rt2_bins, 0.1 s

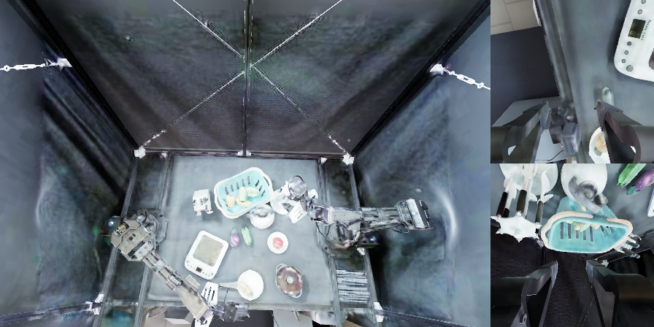R 85 -173 280, 45 53 -72, -71 70 8, 33. L -291 128 133, 2 2 -100, 98 -20 1, 48. Camera -215 2 1232, 44 0 -90, 3 -100 2

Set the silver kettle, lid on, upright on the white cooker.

0 128 134 123 118 125 145 127 122 138 132 128 128 122 63
